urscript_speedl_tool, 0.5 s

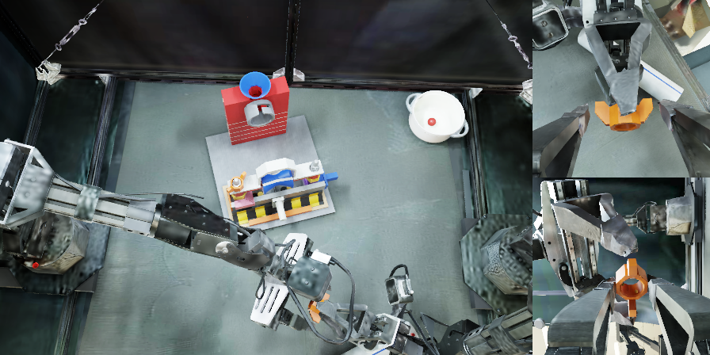R 88 767 61, -88 -16 44, -19 98 -1, 24. L 85 763 63, 67 64 -38, -42 -9 -90, 59. Camera 943, 0 93 36, 100 0 0

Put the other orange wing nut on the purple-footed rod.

speedl(in_tool([0.000, 0.000, 0.000, 0.00, 0.00, 0.00]), a=5) # right
rq_move(255) # right
speedl(in_tool([-0.003, 0.005, -0.107, 0.05, -0.02, -0.04]), a=5) # left
rq_move(0) # left
